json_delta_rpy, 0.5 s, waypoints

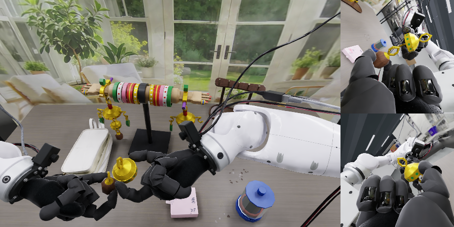R 269 67 375, 27 96 7, 95 -28 13, 43, tips -26 -124 209, -13 -173 204, -10 -117 108, 4 -115 106, 15 -113 97. L 273 121 301, 60 -71 -37, -77 -64 -3, 32, tips -19 137 199, -6 165 188, -8 129 111, 4 125 96, 20 119 86. Camera 87 -21 690, 73 2 -68, 2 -100 -1

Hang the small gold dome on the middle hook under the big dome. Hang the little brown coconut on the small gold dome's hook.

{"right": {"position": {"x": 0.0, "y": 0.0, "z": -0.1}, "grip": 0.35, "index": {"index_x": -0.1, "index_y": -0.2, "index_z": 0.1}, "middle": {"middle_x": -0.1, "middle_y": -0.1, "middle_z": -0.2}, "little": {"little_x": -0.1, "little_y": 0.0, "little_z": -0.1}}, "left": {"position": {"x": 0.1, "y": -15.5, "z": 4.5}, "rotation": {"roll": 1.7, "pitch": -0.5, "yaw": -0.7}, "grip": 0.25, "thumb": {"thumb_x": -0.7, "thumb_y": -0.4, "thumb_z": 0.1}, "index": {"index_x": -0.4, "index_y": 0.8, "index_z": 0.4}, "middle": {"middle_x": 0.1, "middle_y": 0.0, "middle_z": 0.1}, "ring": {"ring_x": 0.1, "ring_y": -0.1, "ring_z": 0.1}, "little": {"little_x": -0.1, "little_y": 0.1, "little_z": -0.1}}}
